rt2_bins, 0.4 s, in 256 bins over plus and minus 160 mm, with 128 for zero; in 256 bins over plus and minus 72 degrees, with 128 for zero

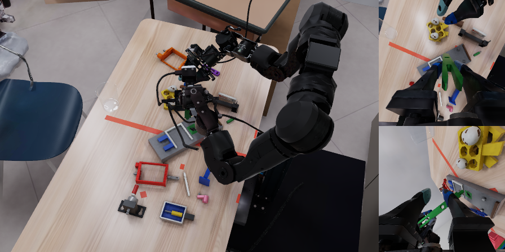R 366 -141 141, 56 69 -47, -54 -14 -83, 26. L 315 -31 188, 22 -51 -83, -93 -38 -2, 22. Camera 99 646 1151, 16 -52 -84, -95 -30 0

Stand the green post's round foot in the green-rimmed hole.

0 128 128 129 128 127 128 180 117 127 125 147 136 101 255
